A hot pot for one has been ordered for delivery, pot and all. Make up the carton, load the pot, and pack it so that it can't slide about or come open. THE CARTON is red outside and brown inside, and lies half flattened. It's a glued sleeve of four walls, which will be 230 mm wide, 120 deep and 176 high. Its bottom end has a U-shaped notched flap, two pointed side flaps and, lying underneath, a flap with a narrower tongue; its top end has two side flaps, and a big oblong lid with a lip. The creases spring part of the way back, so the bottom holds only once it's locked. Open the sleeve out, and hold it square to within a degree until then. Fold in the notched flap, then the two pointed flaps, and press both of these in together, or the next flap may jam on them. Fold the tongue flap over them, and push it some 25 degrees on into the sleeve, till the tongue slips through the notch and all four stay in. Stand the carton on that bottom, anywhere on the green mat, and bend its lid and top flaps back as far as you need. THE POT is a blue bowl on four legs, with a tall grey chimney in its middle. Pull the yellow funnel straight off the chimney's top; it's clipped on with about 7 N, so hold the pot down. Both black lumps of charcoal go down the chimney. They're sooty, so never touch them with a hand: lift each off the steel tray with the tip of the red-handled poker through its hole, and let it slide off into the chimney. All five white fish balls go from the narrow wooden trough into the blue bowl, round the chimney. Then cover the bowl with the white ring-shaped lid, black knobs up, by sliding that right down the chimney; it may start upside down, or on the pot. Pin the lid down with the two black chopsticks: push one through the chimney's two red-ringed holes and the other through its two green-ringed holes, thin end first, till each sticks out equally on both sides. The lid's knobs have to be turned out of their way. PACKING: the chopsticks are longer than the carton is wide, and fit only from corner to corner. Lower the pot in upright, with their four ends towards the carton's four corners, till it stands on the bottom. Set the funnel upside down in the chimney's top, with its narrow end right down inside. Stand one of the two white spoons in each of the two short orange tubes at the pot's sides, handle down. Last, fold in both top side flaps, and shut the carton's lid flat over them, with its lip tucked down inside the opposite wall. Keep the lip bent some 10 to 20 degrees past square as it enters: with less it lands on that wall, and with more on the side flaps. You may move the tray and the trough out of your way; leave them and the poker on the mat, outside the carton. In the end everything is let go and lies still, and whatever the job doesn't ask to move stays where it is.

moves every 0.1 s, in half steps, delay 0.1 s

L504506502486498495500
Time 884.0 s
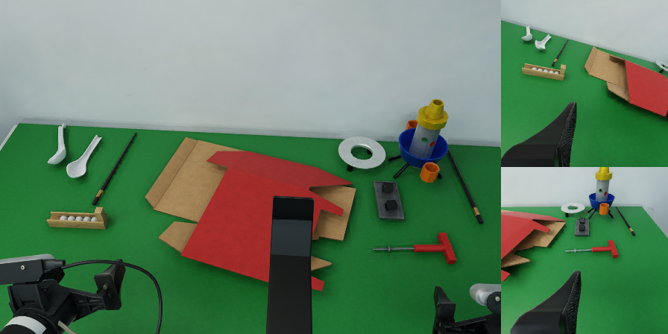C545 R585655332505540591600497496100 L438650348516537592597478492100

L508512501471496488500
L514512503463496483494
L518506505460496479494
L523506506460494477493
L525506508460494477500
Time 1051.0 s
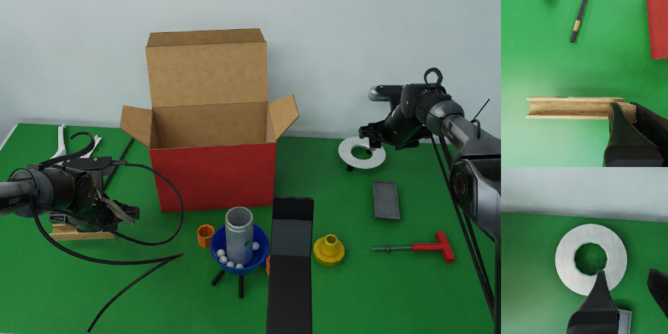C545 R577667432496588547600503504049 L432671384495589545600504504014

L492536505
L496532506
L498530504
L498528504
L500522504
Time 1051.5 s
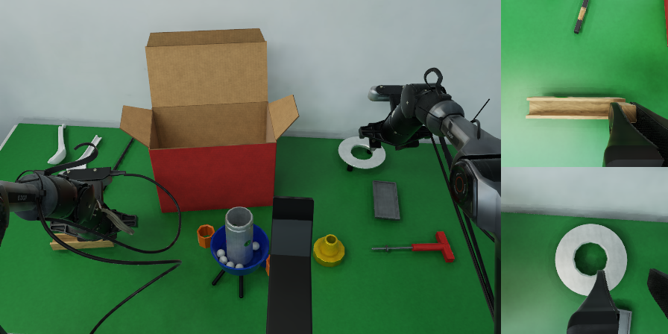C545 R577667432496588547600503504049 L431676384495590544600504505014

L500522504
L500522502
L500522502
L500518502
L502514502
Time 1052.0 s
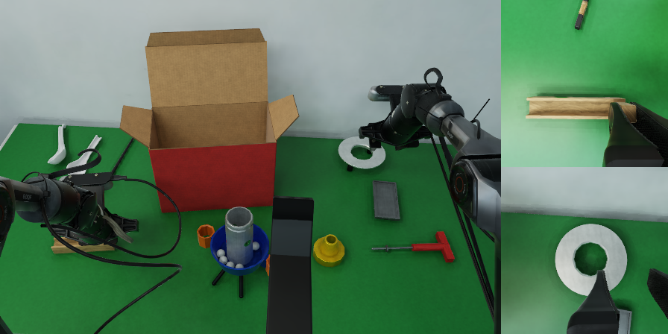C545 R577667432496588547600503504049 L431679384494589544600504505014

L502510502500500500529
L502510500498500500529
L502510500498500500522
L502510500
L504508500
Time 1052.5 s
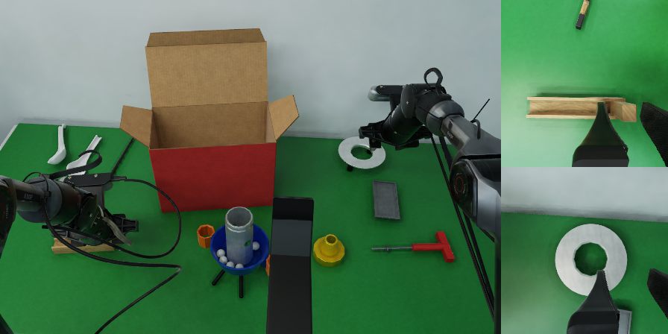C545 R577667432496588547600503504049 L431680384494589545600504506041

L502508500
L502508500
L502508500
L502508500
L502508500
L502506500
L504504502
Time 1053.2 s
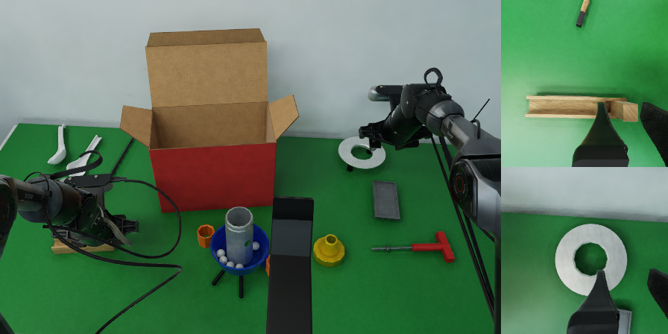C545 R577667432496588547600503504049 L431680384494590544600504506041

L504502502
hold
hold
hold
R499520512502500498500 L502472494
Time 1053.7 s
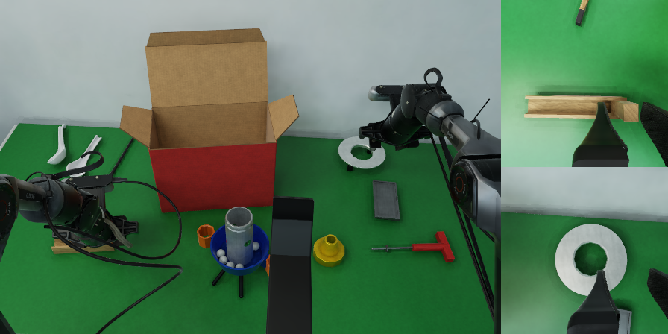C545 R577667432496588547600503504049 L431681384494590544600505506041

R499536520 L501446484
R499534520 L501448484
R499530518 L503446484
R499520518504500500500 L503446486
R499516518 L503444488
